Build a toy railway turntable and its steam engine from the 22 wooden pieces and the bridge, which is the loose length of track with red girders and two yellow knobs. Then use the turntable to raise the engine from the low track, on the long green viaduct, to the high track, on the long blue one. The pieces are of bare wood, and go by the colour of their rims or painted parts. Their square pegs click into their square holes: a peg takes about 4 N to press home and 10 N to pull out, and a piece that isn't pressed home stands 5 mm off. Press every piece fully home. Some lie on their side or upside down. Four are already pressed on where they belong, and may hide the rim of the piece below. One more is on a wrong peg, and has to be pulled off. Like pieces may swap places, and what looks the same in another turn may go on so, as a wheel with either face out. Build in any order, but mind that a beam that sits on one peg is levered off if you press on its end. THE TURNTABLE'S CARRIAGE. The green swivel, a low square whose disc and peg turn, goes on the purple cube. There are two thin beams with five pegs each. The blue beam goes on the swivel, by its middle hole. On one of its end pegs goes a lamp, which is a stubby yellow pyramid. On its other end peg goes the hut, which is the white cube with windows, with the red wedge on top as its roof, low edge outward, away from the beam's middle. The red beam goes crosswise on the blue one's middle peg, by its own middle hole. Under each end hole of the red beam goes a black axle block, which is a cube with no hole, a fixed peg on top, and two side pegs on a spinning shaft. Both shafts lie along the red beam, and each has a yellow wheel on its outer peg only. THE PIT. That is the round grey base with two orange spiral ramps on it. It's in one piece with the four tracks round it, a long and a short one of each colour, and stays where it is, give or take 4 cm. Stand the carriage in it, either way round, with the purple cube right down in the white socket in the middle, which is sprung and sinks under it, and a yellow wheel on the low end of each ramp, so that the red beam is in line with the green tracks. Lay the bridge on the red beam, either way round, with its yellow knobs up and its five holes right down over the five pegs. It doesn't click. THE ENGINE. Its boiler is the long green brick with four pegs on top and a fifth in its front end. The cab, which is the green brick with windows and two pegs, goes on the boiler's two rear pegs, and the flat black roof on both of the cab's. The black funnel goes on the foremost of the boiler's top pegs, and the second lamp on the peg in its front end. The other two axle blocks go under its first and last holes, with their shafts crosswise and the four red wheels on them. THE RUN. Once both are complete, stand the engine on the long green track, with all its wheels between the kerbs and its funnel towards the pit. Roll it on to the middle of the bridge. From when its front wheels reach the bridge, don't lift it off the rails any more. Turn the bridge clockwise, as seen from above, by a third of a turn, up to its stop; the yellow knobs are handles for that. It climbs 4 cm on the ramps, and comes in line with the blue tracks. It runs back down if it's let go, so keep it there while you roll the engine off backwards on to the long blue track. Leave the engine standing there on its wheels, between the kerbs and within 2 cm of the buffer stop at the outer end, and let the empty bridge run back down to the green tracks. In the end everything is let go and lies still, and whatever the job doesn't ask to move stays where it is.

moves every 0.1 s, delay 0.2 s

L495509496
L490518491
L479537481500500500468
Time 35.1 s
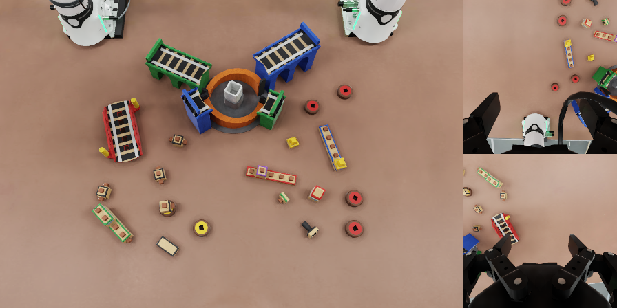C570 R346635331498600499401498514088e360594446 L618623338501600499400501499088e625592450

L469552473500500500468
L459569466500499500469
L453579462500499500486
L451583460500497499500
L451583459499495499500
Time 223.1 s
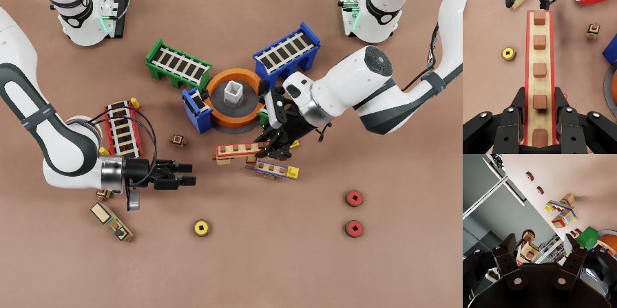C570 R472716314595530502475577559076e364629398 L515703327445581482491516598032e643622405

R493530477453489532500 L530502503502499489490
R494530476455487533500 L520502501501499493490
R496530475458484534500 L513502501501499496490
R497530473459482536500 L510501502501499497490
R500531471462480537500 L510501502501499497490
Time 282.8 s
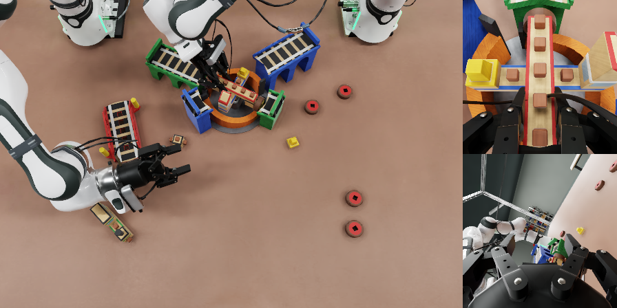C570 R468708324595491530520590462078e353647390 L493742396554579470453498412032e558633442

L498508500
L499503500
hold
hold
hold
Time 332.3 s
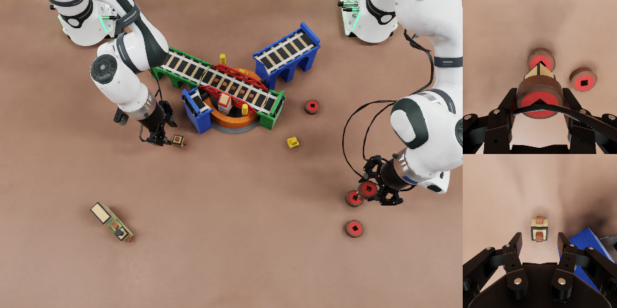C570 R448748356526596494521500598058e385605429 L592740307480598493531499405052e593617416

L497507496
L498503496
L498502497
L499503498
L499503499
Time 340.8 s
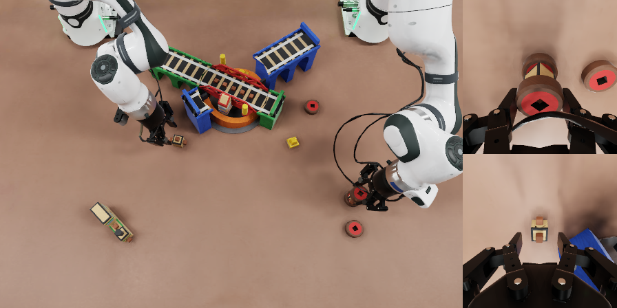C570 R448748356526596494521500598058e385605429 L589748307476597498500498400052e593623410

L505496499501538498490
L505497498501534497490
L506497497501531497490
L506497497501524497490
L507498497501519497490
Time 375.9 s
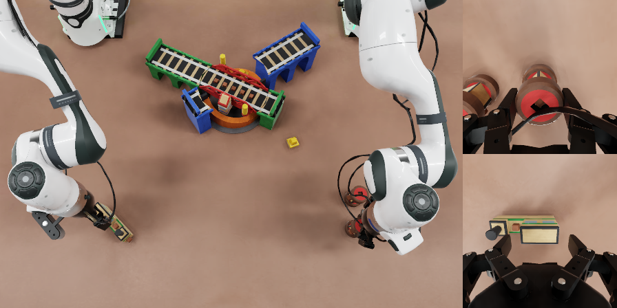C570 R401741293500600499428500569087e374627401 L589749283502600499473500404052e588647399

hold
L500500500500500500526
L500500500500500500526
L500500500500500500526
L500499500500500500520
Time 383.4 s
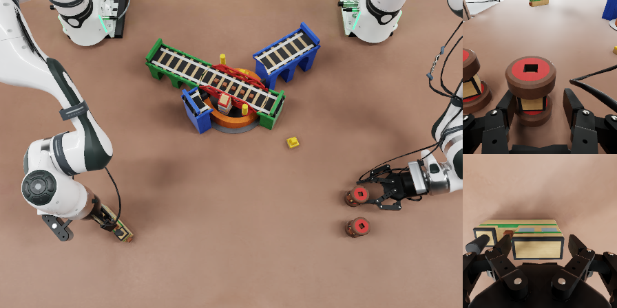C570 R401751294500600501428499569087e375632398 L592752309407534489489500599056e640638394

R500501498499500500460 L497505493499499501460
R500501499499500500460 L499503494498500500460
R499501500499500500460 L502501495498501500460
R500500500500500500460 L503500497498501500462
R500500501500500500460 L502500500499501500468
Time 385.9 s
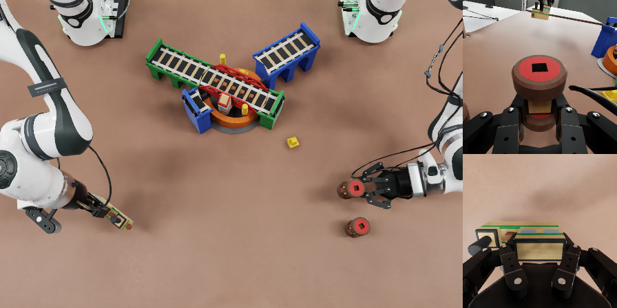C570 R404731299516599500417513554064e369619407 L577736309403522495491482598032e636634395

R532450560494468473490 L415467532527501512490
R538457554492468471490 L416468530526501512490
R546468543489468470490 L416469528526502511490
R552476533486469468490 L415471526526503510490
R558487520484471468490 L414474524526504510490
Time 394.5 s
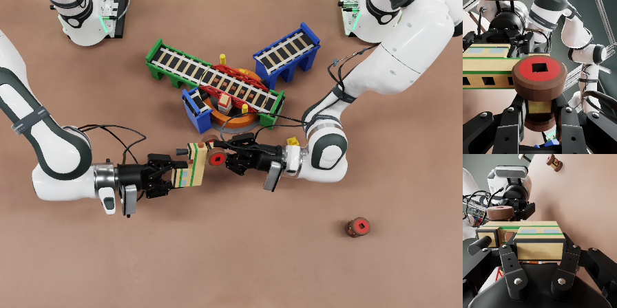C570 R466720316593534516480581445064e356635395 L483710330402482511521418554032e606643393

R502500502 L497497501
R502500502 L497497501
R502500502 L497497501
R502500502 L497498501
R502500503 L498498502
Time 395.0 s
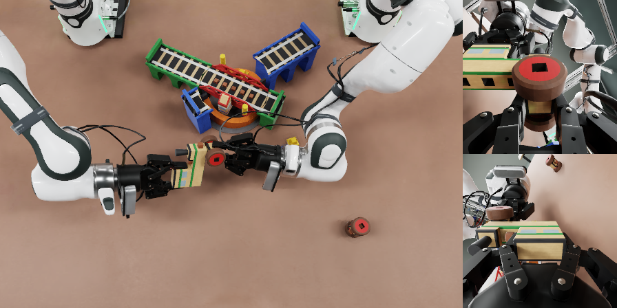C570 R466720315593534516480581445064e356635395 L482710329402483511520418554032e606642393

R502500503 L497498502
R502501503 L496498502
R502501503 L494497501
R502501503 L493497501
R502501503 L493497501
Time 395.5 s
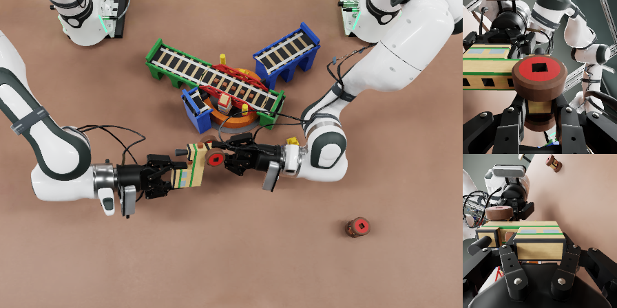C570 R466720315593534516480581445064e356635395 L482709329402484511519418554032e606642393

R502501502 L493497501
R503501502 L493497501
R503501502 L493498501
R503501502 L497499501
R503501502 L500500502500501502490
R503501502
R503501502
R503501502
R503501502
R503501502
R502501501
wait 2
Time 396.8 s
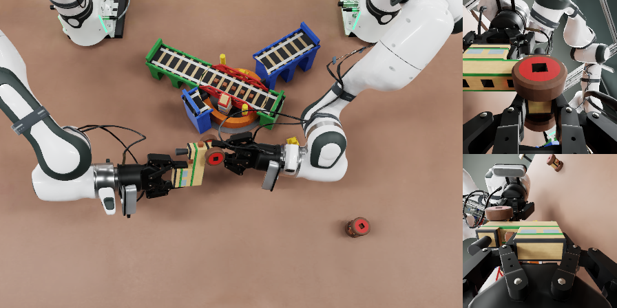C570 R466719316593534517480581445064e356635395 L482709330402484512520418554032e606642393

L500501500500500503490
L500501500500499504490
L500501500499499504490
L499501499499499503490
R498500497 L499500497
R497500497 L499500497
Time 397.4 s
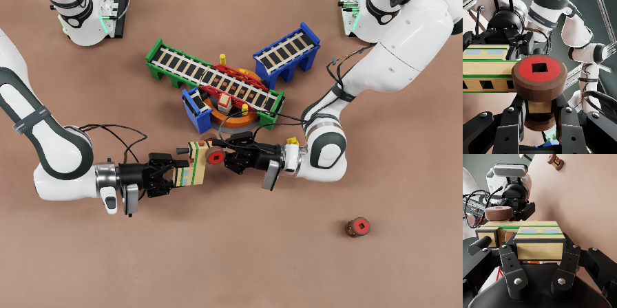C570 R467720317593534517480581445064e357635395 L482709331402483512521418554032e606642393

R497500497 L498500496
R497500497 L498499496
R497500497 L498499496
R498500497 L498499496
R498500498 L497498497
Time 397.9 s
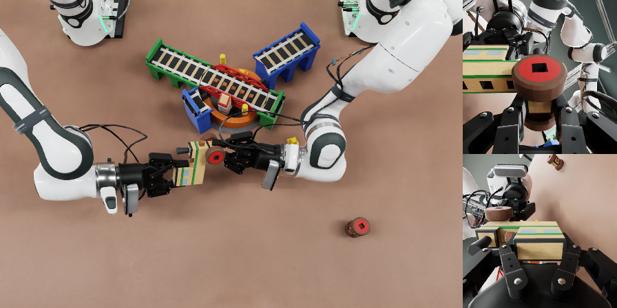C570 R467720317593534517480581445064e357635395 L482709331402482512522419554032e606643393

L496497497
L495496497
L493495497
L494496498
R502500501 L494496498
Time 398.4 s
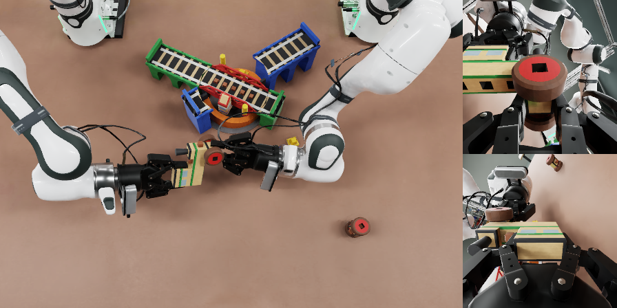C570 R466720316593534516480581445064e356635395 L481709330403481511522419555032e605644393

R503500502 L495496499
R503500502 L495496499
R503500502 L499498500
R503501502 L504499501
R503501502 L504499501
R503501502 L504499501
R503501502 L504499501
R503501503 L504499501
R502501503 L503500502
R502501503 L503500502
R502501503 L503500502
R501501502 L502499501
R501501502 L502499501
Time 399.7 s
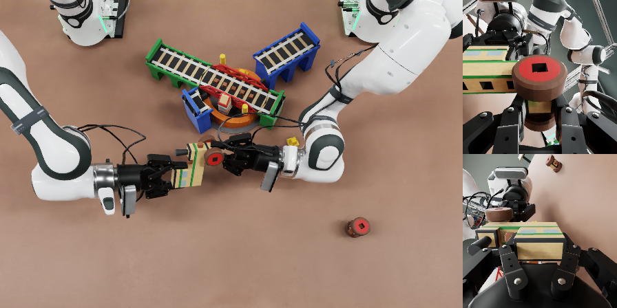C570 R466719315593534516479581445064e356635395 L482709330403480511523419554032e606644392

R500500502
hold
hold
hold
hold
hold
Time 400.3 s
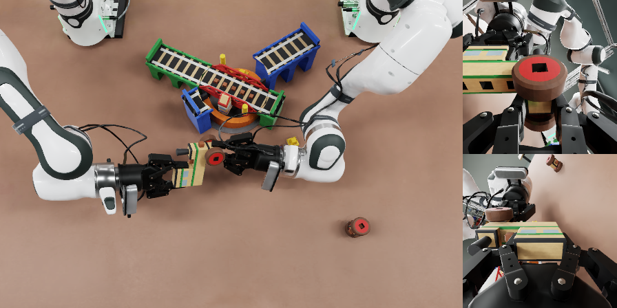C570 R467720316593534516480581445064e356635395 L482709330403480511523419554032e606644392

hold
hold
R498501500
R498501500
R498501500
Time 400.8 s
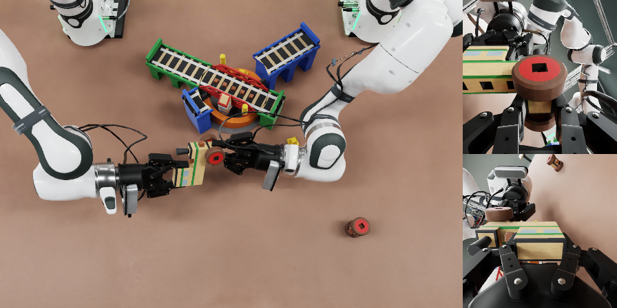C570 R467719316593534516480581445064e356635395 L482709330402481511522419554032e606643393

R498501500 L499500499500501499526
L499501499500501499526
L500501499500501499526
R498500498 L500502500500501499518
R496498495 L511508499501501499505
R495497494 L521511499
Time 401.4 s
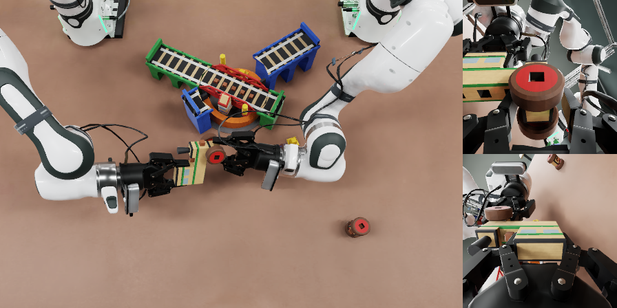C570 R467720317593534517480582446064e357635395 L482708330402481511522420555055e606643393

R496497494 L535512497502502499500
R497496495 L546513499502502498500
R498495496 L554509504506503489500
R499495497 L558506511511504481500
R500496498 L560499520516503470500
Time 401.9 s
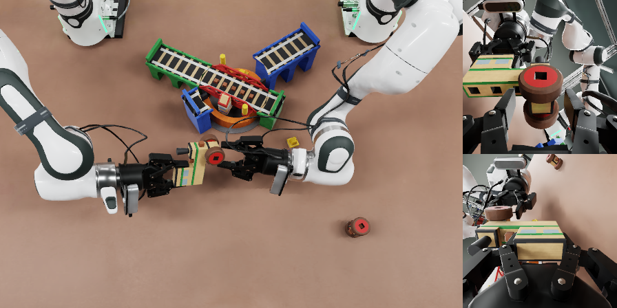C570 R467721317592534517480581446064e357635395 L489710326402483510520419555058e608641393

R500497500 L561495528518501462500
R501498501 L561496536520498456500
R501498502 L561498542520496454500
R501498502 L559507545520492453500
R500498501 L557514546519490454500
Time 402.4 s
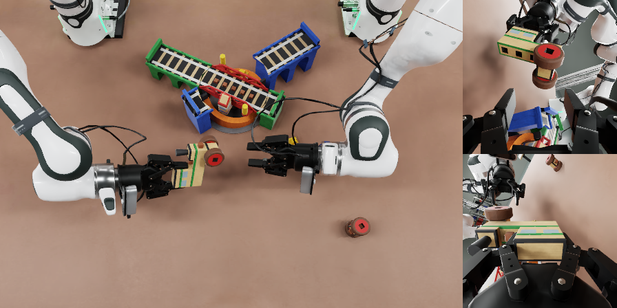C570 R466720316593534516480581445064e356635395 L510709328404524511481408535058e613620406

L553524546518487455500
L551530544517485455500
L549538542515482456500
L547543540513481457500
L544550537511480459500
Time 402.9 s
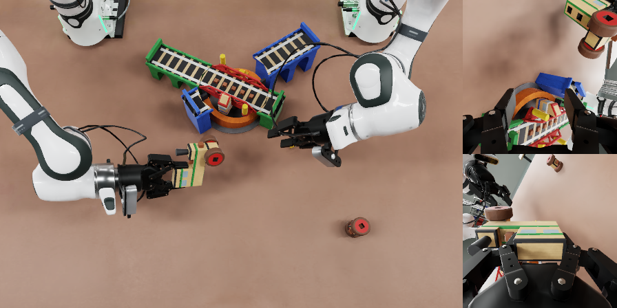C570 R466720315593534516480581445064e356635395 L528714340432573507428432508058e611603427

L543555536509479460500
L539561531506479462500
L535564528504479464500
L528562521502482470500
L522560515501486475500
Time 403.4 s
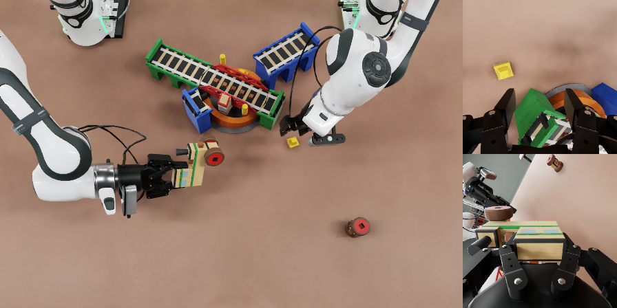C570 R466719316593534516480581445064e356635395 L541730350475597501405476479058e606600434

L517553507501491481500
L514547503501494486500
L512537499501497490500
L510530496501499493500
L510523496502500495500
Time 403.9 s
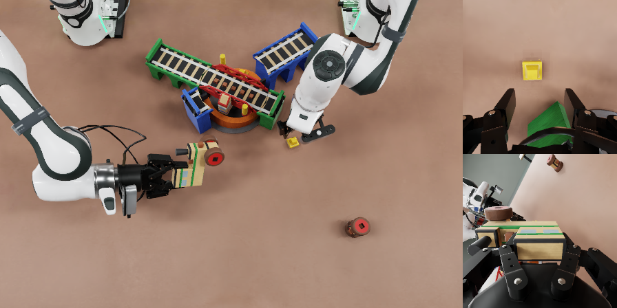C570 R466720316593534516480581445064e356635395 L544743355495600499406495466058e599603432

L509518497502500495500
L509515498502500496500
L509514499502501496500
L509514500502501496500
L509514500502501496500
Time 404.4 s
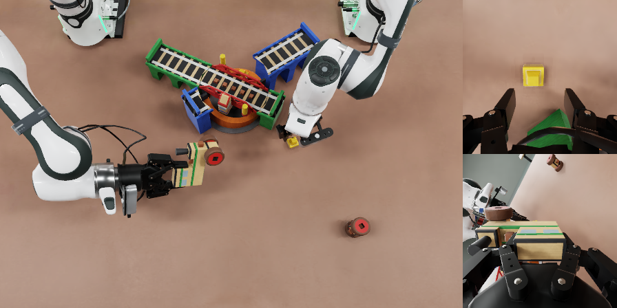C570 R466719316593534516480581445064e356635395 L544747354496600499407496464058e597605430

L508513500502501496500
L505509500501501497500
L502505500
hold
L500497501
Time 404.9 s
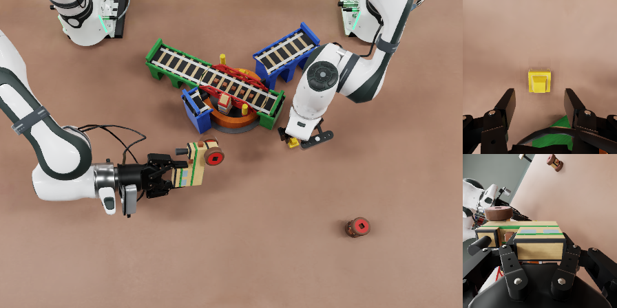C570 R466719316593534516480581445064e356635395 L546751354500600500406499465058e595607428

L500496501
L501497501
L501497502
L501498502
L501498502
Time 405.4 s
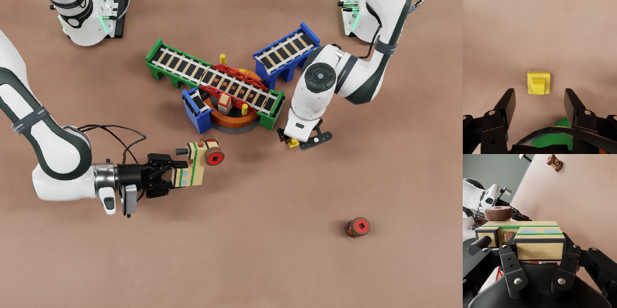C570 R466719316593534516480581445064e356635395 L546751354500600500406500465058e595607428

L501498502
L501498502
L501498502
L501504502
L501511502
L501518502
L501524501
L499528499
L498529498
L497527498
L496523497
L495518497
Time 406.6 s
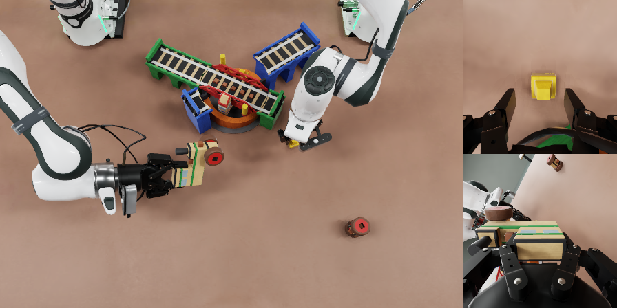C570 R466719316593534516480581445064e356635395 L547756355501600500406501465058e593609426

L495515496
L494512496
L494511496
L494510496
L494510496
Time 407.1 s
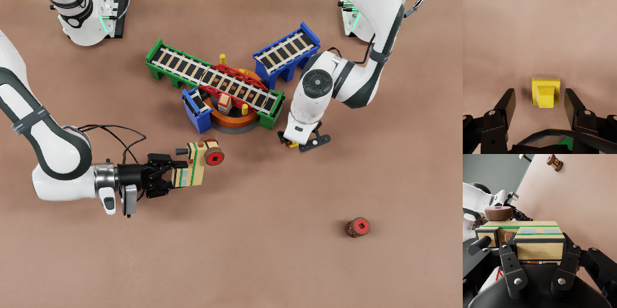C570 R466719316593534516480581445064e356635395 L548759355501600500406501466058e592611425

L494510496
L494510496
L495509497500499501460
L495507498501499501460
L495504498501500501460
L496501498500500501460
L498500500500501501470
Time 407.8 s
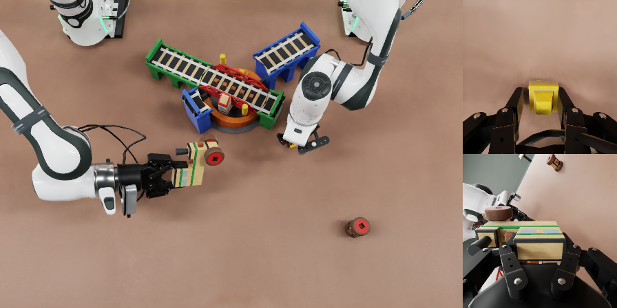C570 R466719316593534516480581445064e356635395 L547761354501600500407501464031e591612424

L500500501500501501470
L500499501500501500470
hold
hold
hold
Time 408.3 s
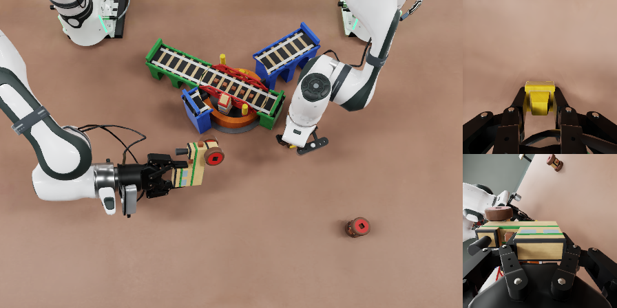C570 R466719316593534516480581445064e356635395 L546761354500600500406500465031e590612423

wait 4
L502499500
L502499500
L502499500
R511503501502499503490 L502489500
R521505501505498505490 L502478501
R535509502509496511490 L498454499498500502490
R544512500512495516490 L494433499496499504490
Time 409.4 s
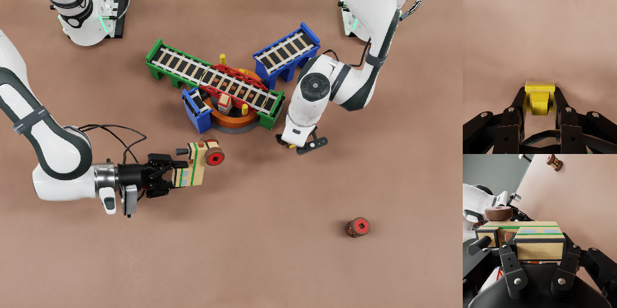C570 R467720316592534517480582447064e358635395 L546761354500600499406500465031e591612424

R543512498511495515490 L482409497493499507490
R539511497509496511490 L473396498490498509490
R528511495506496506490 L464392498488497511490
R516513494505497503490 L458395497487496511490
R506512493503498501490 L453404493486496512490
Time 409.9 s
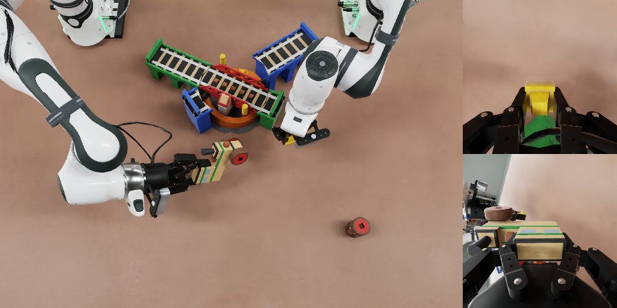C570 R481721318585547525467583456064e369636395 L537738348492599491407489466031e597604433

R501510493502498500490 L449412487485496511490
R499508495 L442423477484495512490
R500506497 L435432468483495513490
R500505498 L440461464484496512490
R501505499 L446487463486496511490
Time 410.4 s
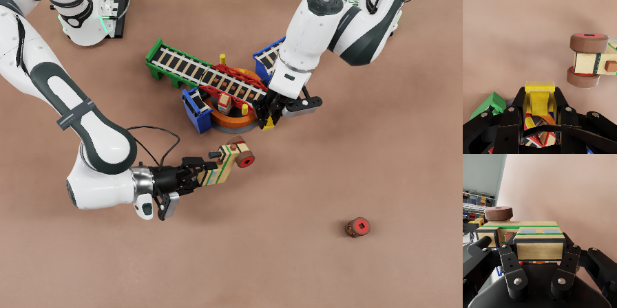C570 R484723317583548526465584458064e373640393 L514700343473592470412464468031e603597443

R501505498 L462512466491497506490
R502505498 L473526470495497503490
R502503498 L481525475497497501490
L486517480498497500490
L490507485
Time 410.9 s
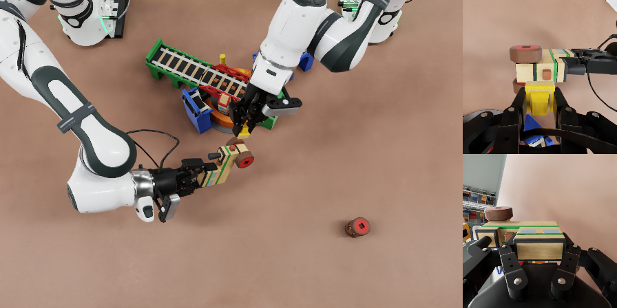C570 R484724317583548528466584458064e373642393 L501699336466585460417453471031e597600440

R500498501 L494499489e497505491
R499498501 L496495491e501503493
R498499502 L497495493
R498499502 L498496493
R498499502 L498497494
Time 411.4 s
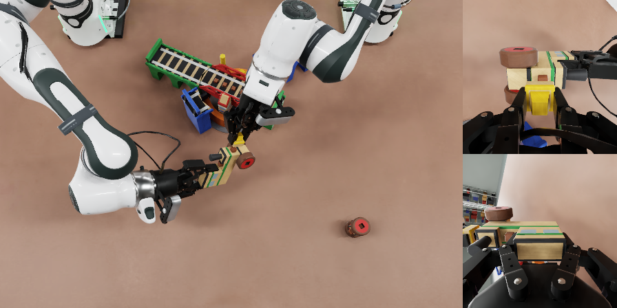C570 R485724316583548528466584458064e374643392 L499703333466585459417453471031e594603437

R498499502 L498498495
R498499502 L498499497
R498499502 L499501498
R498499502 L499502499
R498499502
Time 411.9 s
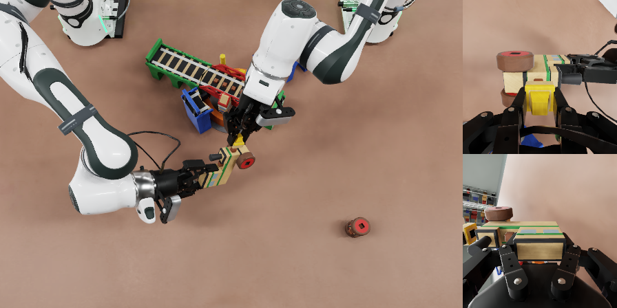C570 R485724316583548528466584458064e374643392 L499702331466584458418452470031e594603436

R498499502
R498500502
R499500502
R499500502
hold
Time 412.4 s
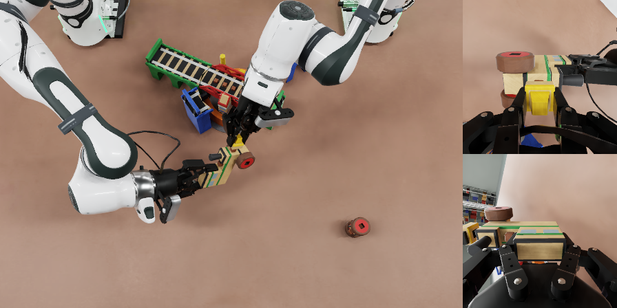C570 R484724317583548528466584458064e374643392 L498703331467584458417452470031e594604435

hold
hold
hold
hold
hold
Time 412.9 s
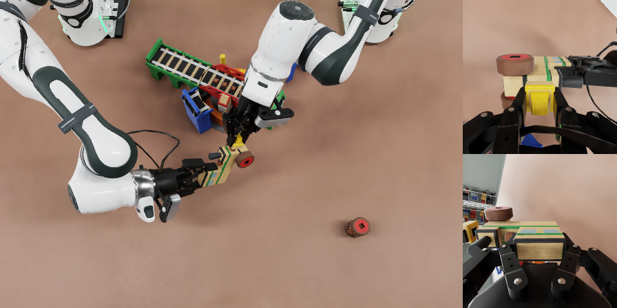C570 R484724317583548529466584458064e374642393 L498703331467584458417452470031e594604435

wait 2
L500502500
L499505498499501500490
L499505498
L499505498
L499504498
L499503498
L499502498
L499502498
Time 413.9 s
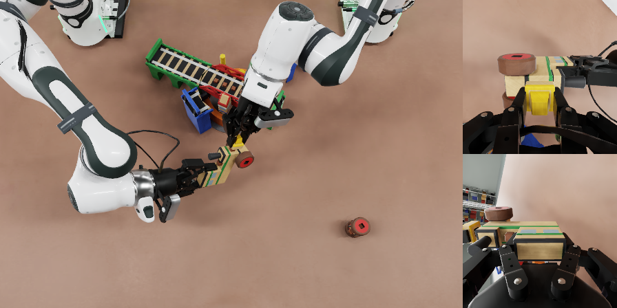C570 R484724317583548529466584458064e373642393 L498703331467585458417453470031e593604435

hold
hold
hold
hold
hold
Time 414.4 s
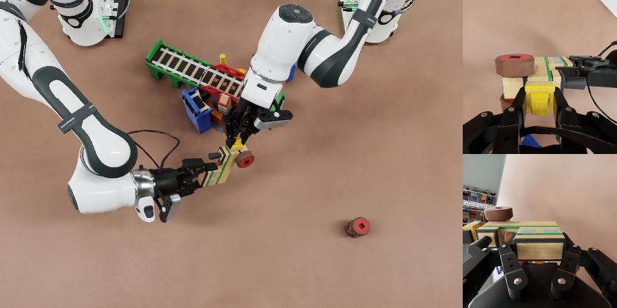C570 R484724317583548529466584458064e373642393 L498704331466584458417452471031e593604435

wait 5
L500500500
hold
hold
L500501500
hold
L500501499
hold
L499501499
L499502499
L499502499
L499502499
L499502499
L498501499
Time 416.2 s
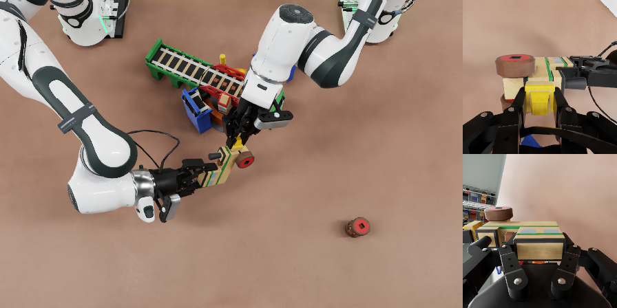C570 R484724317583548528466584458064e373642393 L498704330466584458417452471031e593605435

L498501499
L498501499
L498501499
L499501499
L498502499
L498503498
L498504498
L498505498500500501490
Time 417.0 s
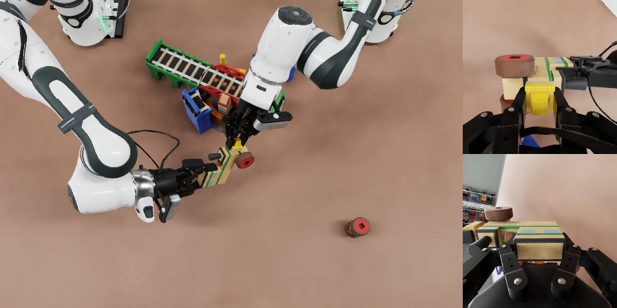C570 R484724317583548528466584458064e373642393 L498705330466584458417452471031e592605434

L498503498
L499503499
L500502499
R501499501 L500502499
R502498501 L500502499
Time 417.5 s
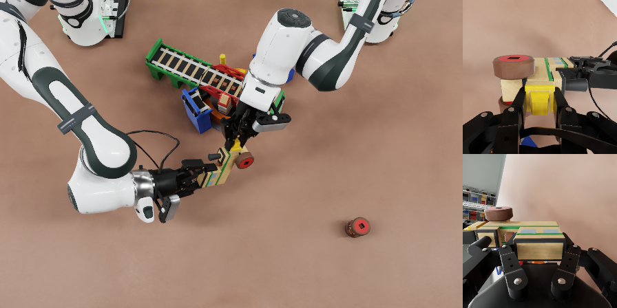C570 R484724317583548528466584458064e373642392 L497706329466584457417452471031e592606433

R501498501 L500502499
R501498501 L500502499
R501498501 L499502499
R501499501 L499503498
R501499501 L499504498
R501499501 L498505498
R501499501 L498505498
R501499501 L498505498
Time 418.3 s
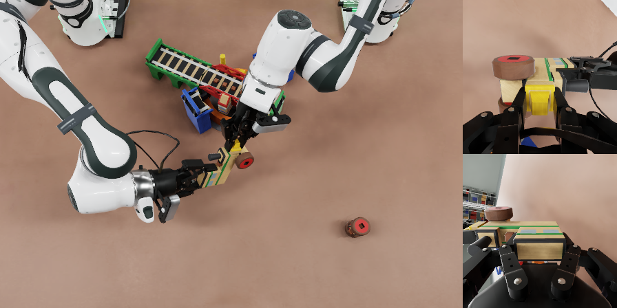C570 R484724317583548528466584458064e373642392 L497707329466584458417452471031e591606433

L499504498
R501499501 L499504499
R501498501 L499504499
R501498501 L500501500
R501499501 L501498502
R501498501 L501498502
R501499501 L501498502
R501499501 L501498502
R501499501 L501498502
R501499501 L501498502
R501499501 L501498502
R501499501 L501498502
R501499501 L501498502
R501499501 L501498502
R501499501 L501498502
R501499502 L501498502
R501499502 L501498502
R501499502 L501498502
R501499502 L501498502501500499527
R501499502 L501498502501499499527
R501499502 L501498502501500499527
